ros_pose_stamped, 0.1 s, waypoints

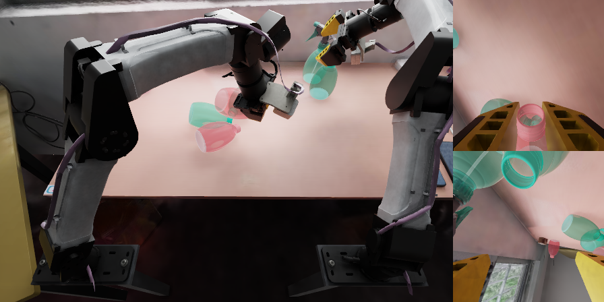R 552 -282 192, 41 59 -70, -91 29 -28, 93. L 339 -90 135, 19 -32 -93, -84 44 -33, 24. Camera -87 -6 545, 59 1 -81, 0 -100 -1
right_pose: {position: {x: 0.5521, y: -0.2820, z: 0.1917}, orientation: {x: -0.586, y: 0.712, z: 0.106, w: 0.372}}
right_gripper: {position: 0.0930}
left_pose: {position: {x: 0.3392, y: -0.0905, z: 0.1354}, orientation: {x: -0.493, y: 0.849, z: -0.191, w: 0.003}}
left_gripper: {position: 0.0239}

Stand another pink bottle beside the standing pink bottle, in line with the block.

right_pose: {position: {x: 0.5405, y: -0.2609, z: 0.2084}, orientation: {x: -0.637, y: 0.691, z: 0.046, w: 0.337}}
right_gripper: {position: 0.0936}
left_pose: {position: {x: 0.3568, y: -0.0667, z: 0.1785}, orientation: {x: -0.535, y: 0.803, z: -0.259, w: -0.033}}
left_gripper: {position: 0.0181}
